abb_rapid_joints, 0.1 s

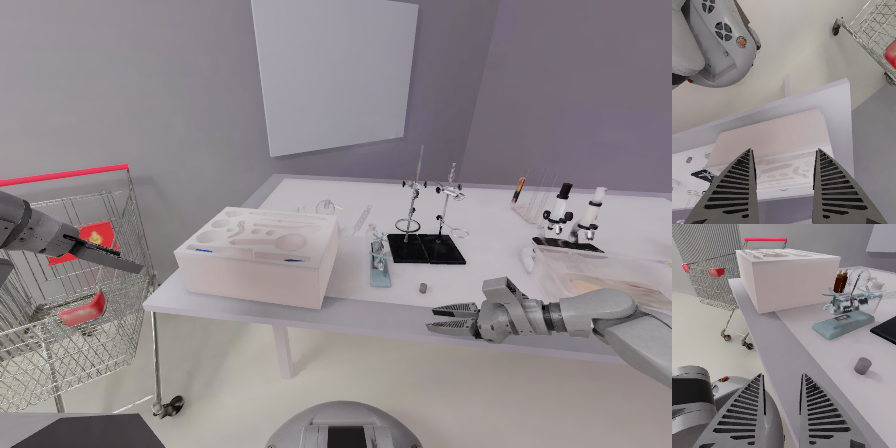R joints -93 -47 3 -91 19 -11 60, 255 -235 65, 44 71 -54, 85 -53 0, 48. L joints -67 23 -129 -110 54 34 44, 224 476 281, 53 -31 -79, 50 87 0, 80. Base. Camera -235 23 636, 87 0 -50, 0 -100 0
T_ROB_R: MoveAbsJ [-92.8,-46.8,2.5,-91.2,18.6,-11.1,60.3], vmax, fine, tool0;
T_ROB_R: g_MoveTo 48.3;
T_ROB_L: MoveAbsJ [-66.8,23.3,-128.9,-109.6,54.5,33.8,44.3], vmax, fine, tool0;
T_ROB_L: g_MoveTo 80.1;
Set_base [0.0,0.0,0.0];

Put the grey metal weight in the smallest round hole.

T_ROB_R: g_MoveTo 48.9;
T_ROB_L: g_MoveTo 79.6;
Set_base [8.7,3.8,-1.0];
